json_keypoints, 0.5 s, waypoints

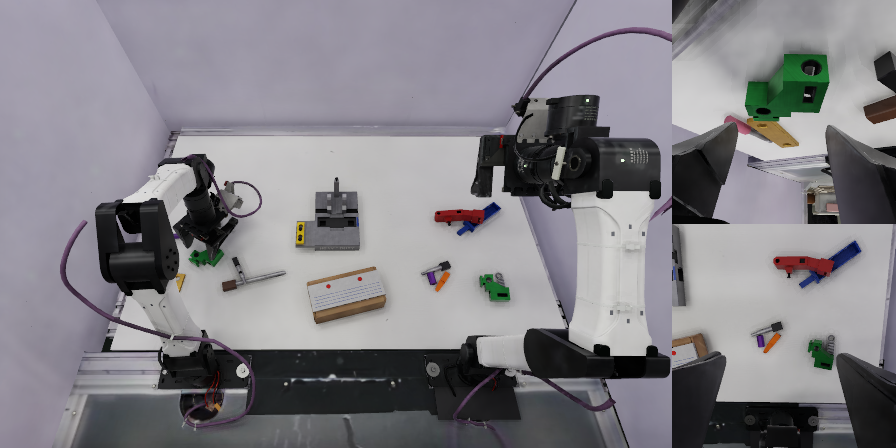R 277 -307 343, 63 -1 -78, 0 -100 1, 90. L 294 356 54, -15 8 -99, -49 -87 0, 76. Camera -109 13 853, 51 -1 -86, -1 -100 1
{"right": {"points": [202.0, -306.3, 436.0, 277.4, -251.8, 342.2, 277.4, -362.1, 343.0]}, "left": {"points": [311.9, 345.9, 172.7, 270.4, 313.8, 54.5, 317.1, 398.0, 54.5]}}

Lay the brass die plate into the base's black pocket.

{"right": {"points": [202.0, -306.4, 435.8, 277.3, -252.0, 342.0, 277.2, -362.2, 342.7]}, "left": {"points": [289.1, 369.6, 199.5, 272.5, 335.8, 80.3, 300.0, 400.2, 78.8]}}
